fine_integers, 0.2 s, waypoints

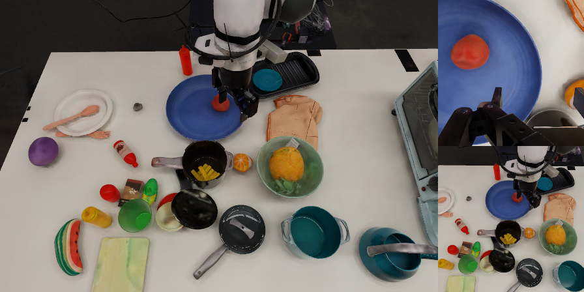R 587 -130 110, 8 2 -100, 78 63 7, 80. Camera 976 -170 661, -45 0 -89, 0 100 0
58720,-12989,10966,13309,27778,792,7964

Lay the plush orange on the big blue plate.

64210,-11460,11156,19238,23865,1188,7953
